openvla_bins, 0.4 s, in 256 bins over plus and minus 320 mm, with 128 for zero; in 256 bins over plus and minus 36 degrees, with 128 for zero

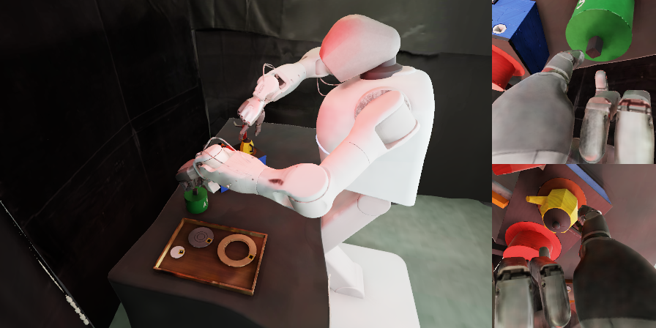R 10 -131 1224, -15 66 74, 85 -29 44, 66, tips -54 -57 200, -52 -138 201, -24 -78 95, -3 -79 90, 15 -86 80. L -195 80 1052, -4 65 76, -100 -3 -2, 27, tips -47 77 195, -46 113 195, -26 77 97, -6 78 92, 12 85 81. Camera 784, 0 -82 -58

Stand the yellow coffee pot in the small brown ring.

128 126 126 128 128 128 185 128 128 128 128 128 128 128 128 128 128 128 128 128 128 128 128 128 128 128 128 128 78 128 128 128 128 128 128 128 128 128 128 128 128 128 128 128
